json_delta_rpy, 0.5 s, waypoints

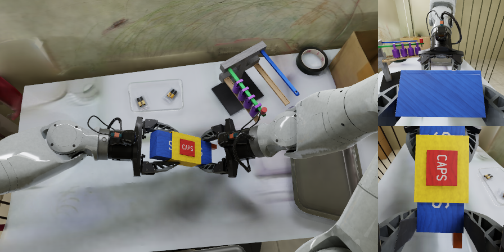R 300 -87 92, 9 75 -65, 99 -12 -1, 64. L 311 -10 143, -12 -97 -21, -99 12 0, 71. Camera 102 -4 864, 34 -6 -94, -12 -99 2

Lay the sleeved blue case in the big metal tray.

{"right": {"rotation": {"roll": 0.0, "pitch": 0.0, "yaw": -0.1}, "grip": 0.30}, "left": {"position": {"x": 0.5, "y": 0.2, "z": -1.2}, "grip": 1.00}}
